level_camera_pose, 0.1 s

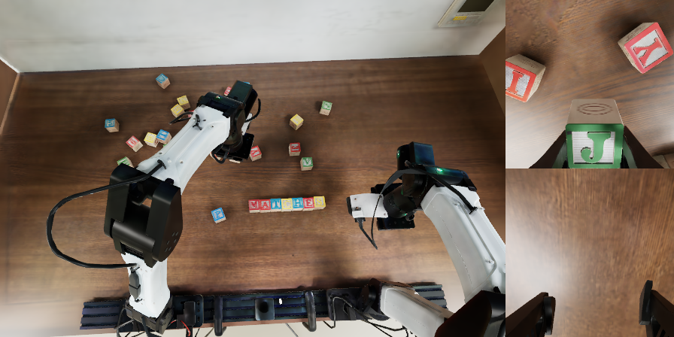R 312 702 151, 0 100 0, -6 0 100, 61. L -51 705 311, 2 100 8, 98 0 -22, 30. Camera 794, 0 93 36, 100 0 0
R578676288500600500494500600061 L487676328502600508598500478030

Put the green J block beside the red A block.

R578676288500600500494500600062 L496674316502599511600498498018
